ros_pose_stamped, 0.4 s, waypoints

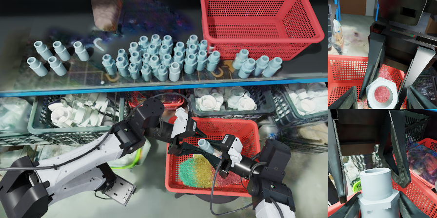R 236 -32 202, 8 96 -26, 100 -9 -2, 35. L 235 -14 222, 23 -95 -19, -95 -27 18, 51. Camera 46 10 800, 37 20 -91, 47 -88 0
right_pose: {position: {x: 0.2358, y: -0.0320, z: 0.2022}, orientation: {x: -0.590, y: -0.533, z: -0.443, w: 0.414}}
right_gripper: {position: 0.0353}
left_pose: {position: {x: 0.2352, y: -0.0135, z: 0.2217}, orientation: {x: 0.649, y: -0.419, z: 0.461, w: 0.436}}
left_gripper: {position: 0.0506}

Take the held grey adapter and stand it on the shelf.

right_pose: {position: {x: 0.2341, y: -0.0311, z: 0.2043}, orientation: {x: -0.585, y: -0.535, z: -0.443, w: 0.419}}
right_gripper: {position: 0.0000}
left_pose: {position: {x: 0.2340, y: -0.0143, z: 0.2299}, orientation: {x: 0.636, y: -0.425, z: 0.478, w: 0.432}}
left_gripper: {position: 0.0520}
